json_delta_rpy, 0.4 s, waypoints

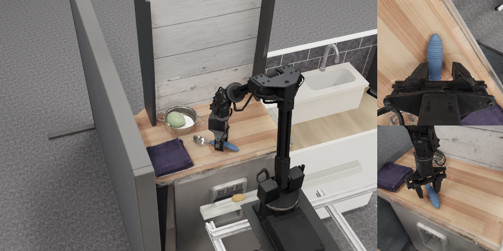R 249 40 26, -5 -1 -100, -80 60 4, 38. Camera -561 416 978, 67 -23 -71, -33 -95 0

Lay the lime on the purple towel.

{"arm": {"position": {"x": 66.8, "y": 40.5, "z": 50.0}, "rotation": {"roll": 0.6, "pitch": -2.4, "yaw": -6.7}, "grip": 0.88}}
